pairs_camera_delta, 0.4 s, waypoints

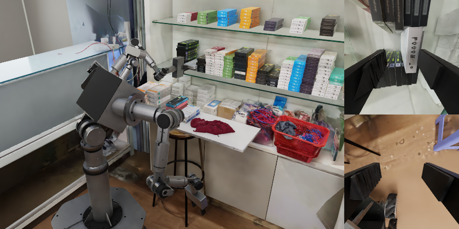R 165 580 1739, 19 79 58, 61 37 -70, 72. L 114 -378 2135, 58 -30 76, -4 92 39, 53. Base. Camera 928, 0 -90 -44

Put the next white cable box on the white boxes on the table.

R: position x=+0 y=+0 z=+0 | L: position x=+1 y=+17 z=+8 rotation rx=+3.9 ry=+0.8 rz=-1.4 grip=-1 | base forward=+0 left=+0 turn_left=+0.0
